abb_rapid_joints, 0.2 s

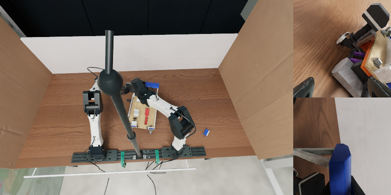R joints 37 98 74 -10 25 -64, 438 -12 226, 85 11 -51, 52 -11 85, 17. L joints 0 140 111 -57 67 42, 476 90 103, 2 -92 -39, -73 -28 62, 62. Camera -149 -35 1010, 51 -3 -86, -5 -100 0
T_ROB_R: MoveAbsJ [36.9,98.3,74.2,-10.0,25.1,-63.7], vmax, fine, tool0;
T_ROB_R: g_MoveTo 16.8;
T_ROB_L: MoveAbsJ [-0.4,140.1,111.5,-56.8,67.1,42.4], vmax, fine, tool0;
T_ROB_L: g_MoveTo 62.1;

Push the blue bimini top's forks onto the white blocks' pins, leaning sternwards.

T_ROB_R: MoveAbsJ [38.1,97.0,72.4,-7.2,26.9,-64.5], vmax, fine, tool0;
T_ROB_R: g_MoveTo 0.0;
T_ROB_L: g_MoveTo 61.6;
